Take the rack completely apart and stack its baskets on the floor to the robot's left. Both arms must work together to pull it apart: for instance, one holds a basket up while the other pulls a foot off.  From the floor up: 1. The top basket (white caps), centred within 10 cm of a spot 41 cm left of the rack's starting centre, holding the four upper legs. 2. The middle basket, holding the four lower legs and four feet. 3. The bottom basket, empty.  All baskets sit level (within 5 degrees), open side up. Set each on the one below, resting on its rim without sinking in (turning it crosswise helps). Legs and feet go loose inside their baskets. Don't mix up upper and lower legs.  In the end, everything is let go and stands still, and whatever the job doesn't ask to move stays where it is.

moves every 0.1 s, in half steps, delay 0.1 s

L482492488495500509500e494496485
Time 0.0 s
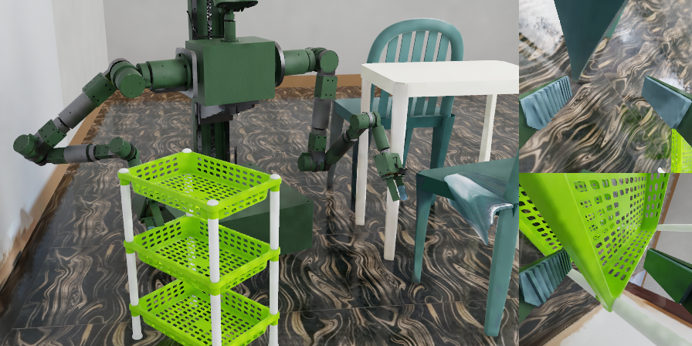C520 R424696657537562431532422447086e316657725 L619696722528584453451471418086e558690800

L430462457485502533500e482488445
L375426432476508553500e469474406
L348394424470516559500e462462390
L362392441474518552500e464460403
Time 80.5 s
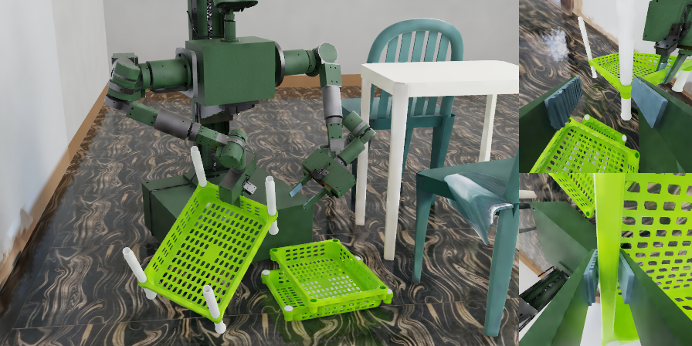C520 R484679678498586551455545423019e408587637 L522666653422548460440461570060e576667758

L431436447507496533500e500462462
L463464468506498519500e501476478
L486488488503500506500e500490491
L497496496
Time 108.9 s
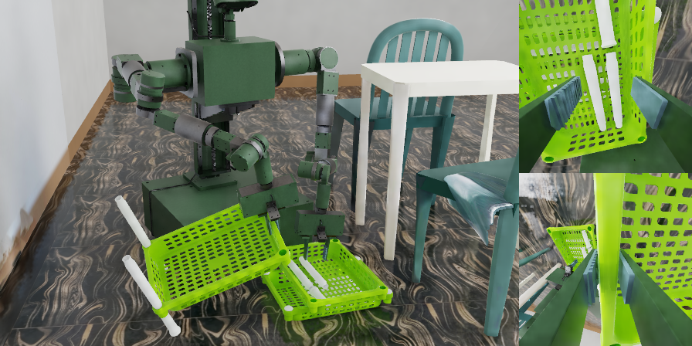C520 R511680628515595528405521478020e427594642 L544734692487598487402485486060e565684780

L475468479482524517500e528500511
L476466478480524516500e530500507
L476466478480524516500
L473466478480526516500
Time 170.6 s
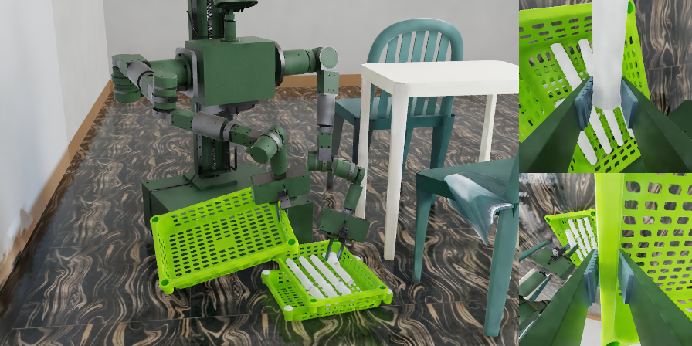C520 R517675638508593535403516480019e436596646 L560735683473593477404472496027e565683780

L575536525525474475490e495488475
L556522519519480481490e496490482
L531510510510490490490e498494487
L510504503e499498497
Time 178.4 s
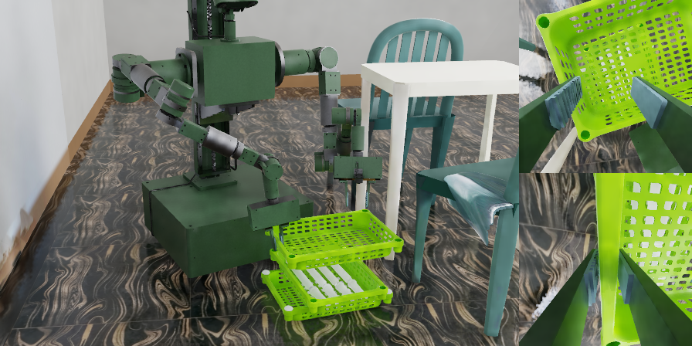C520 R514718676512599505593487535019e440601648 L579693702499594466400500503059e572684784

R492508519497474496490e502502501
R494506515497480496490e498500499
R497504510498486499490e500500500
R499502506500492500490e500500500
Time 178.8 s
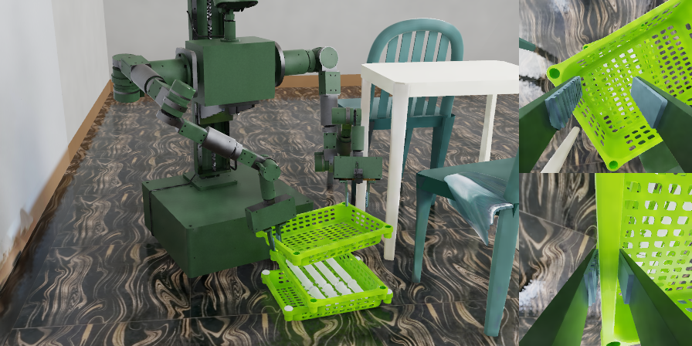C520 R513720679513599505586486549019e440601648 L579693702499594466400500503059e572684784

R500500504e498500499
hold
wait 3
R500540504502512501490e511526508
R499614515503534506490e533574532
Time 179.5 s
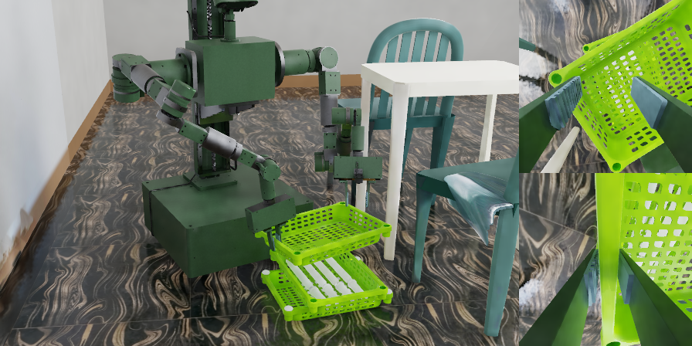C520 R514722679513599505587486547019e441604649 L579693702499594466400500503059e572684784

R494628524502536508490e538584539
R495566518502514505490e520544522
R500512509
hold
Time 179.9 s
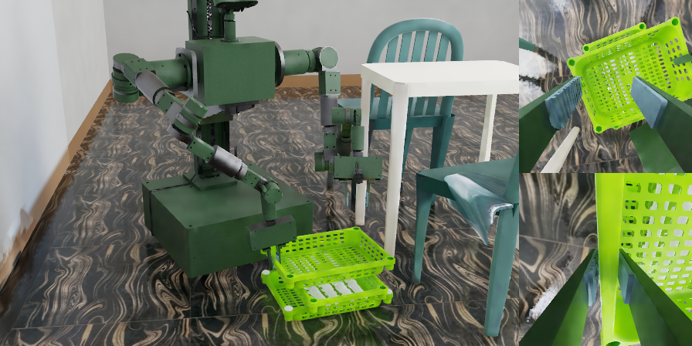C520 R513739683510599505594489533019e446614654 L579693702499594466400500503059e572684784

hold
hold
R500500500500500500528
R500500500500500500528
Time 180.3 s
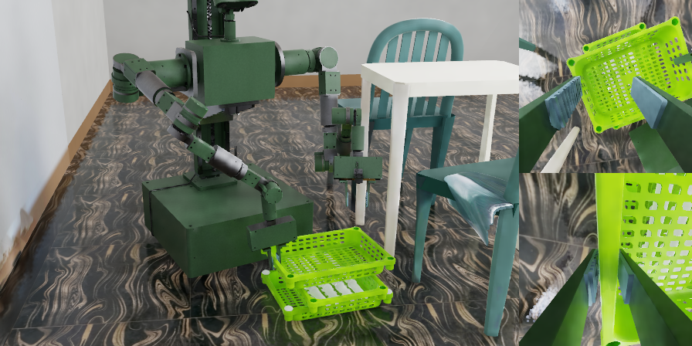C520 R513739683510599505594489533027e446614654 L579693702499594466400500503059e572684784

R500500500500500500519
hold
hold
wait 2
R496460500500500500520
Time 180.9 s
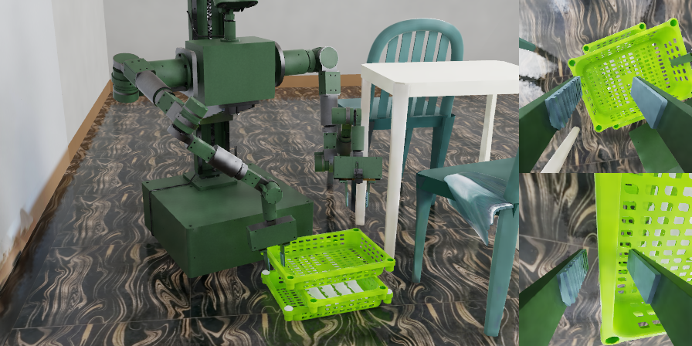C520 R513739683510599505594489533046e445611653 L579693702499594466400500503059e572684784

R490420497500500500520
R494424494498500499506
R495440493
R496444495
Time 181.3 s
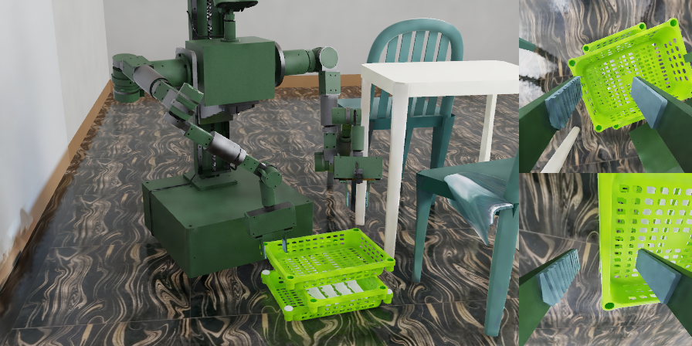C520 R511724683510599504594489533067e444602650 L579693702499594466400500503059e572684784

R493444496
R497468496
R500492496
hold
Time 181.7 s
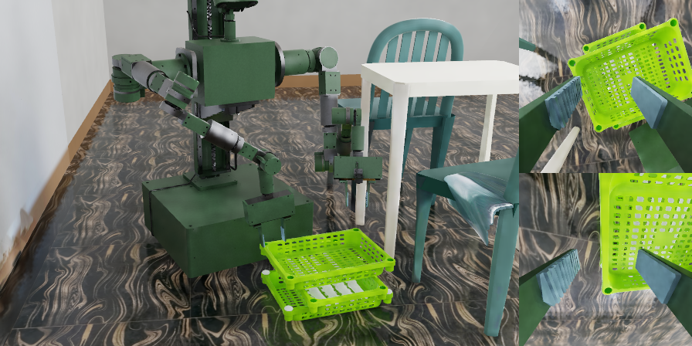C520 R511716682511599504594488533067e442596649 L579693702499594466400500503059e572684784

hold
hold
hold
hold
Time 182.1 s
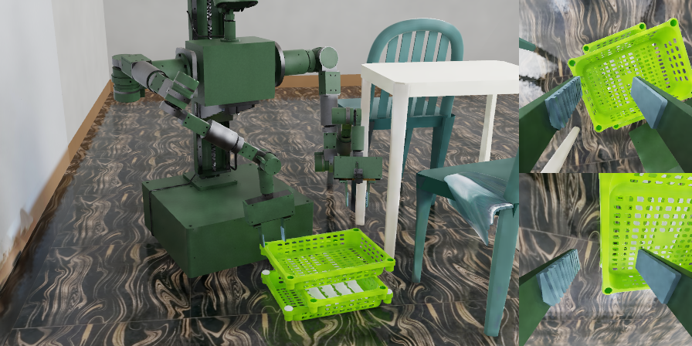C520 R511716682511599504594488533067e442596649 L579693702499594466400500503059e572684784

hold
hold
hold
hold
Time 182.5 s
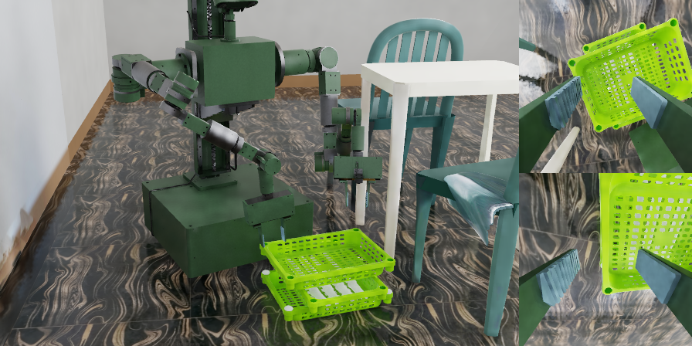C520 R511716682511599504594489533067e442596649 L579693702499594466400500503059e572684784

hold
hold
hold
hold
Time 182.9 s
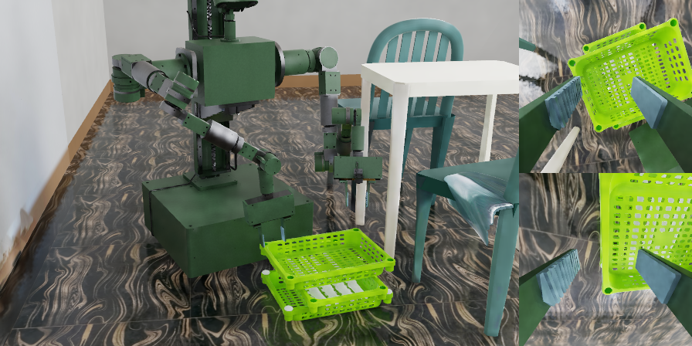C520 R511716682511599504594489533067e442596649 L579693702499594466400500503059e572684784

done
